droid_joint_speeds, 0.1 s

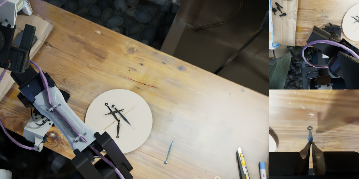R joints 61 147 132 -72 3 -118, 287 211 33, 8 2 -100, 1 100 2, 4. L joints 12 85 111 -88 5 10, 271 279 327, 48 2 -87, 2 -100 -1, 87. Camera 20 -113 1111, 33 12 -94, 35 -94 0

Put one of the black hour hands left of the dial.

[-0.02, 0.02, 0.03, -0.03, -0.04, -0.02, 0.99, 0.00, 0.00, 0.00, 0.00, 0.00, 0.00, 0.00]
